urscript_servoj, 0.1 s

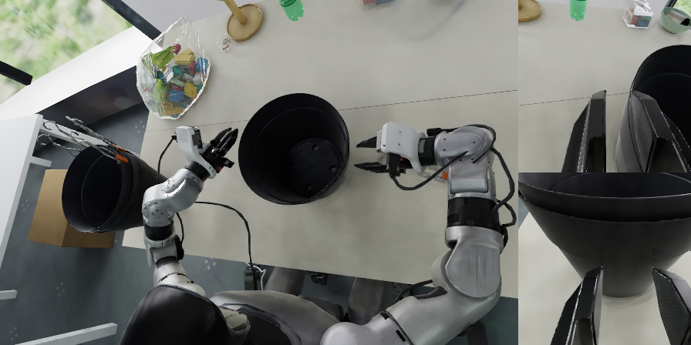R joints -63 -56 55 44 61 -11 86, 328 -116 137, 3 95 -31, 100 -3 0, 34. L joints -38 58 3 -21 -104 54 41, 365 148 204, 87 -29 -40, -22 -95 22, 16. Camera 155 -204 718, 20 46 -87, 13 -89 -44
servoj([-1.0965, -0.9735, 0.9594, 0.7721, 1.0716, -0.1868, 1.4967]) # right
rq_move(150) # right
servoj([-0.6644, 1.0077, 0.0439, -0.3590, -1.8216, 0.9483, 0.7188]) # left
rq_move(205) # left

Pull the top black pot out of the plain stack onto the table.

servoj([-0.7100, 0.9835, 0.0159, -0.3529, -1.8003, 0.9699, 0.7384]) # left
rq_move(203) # left
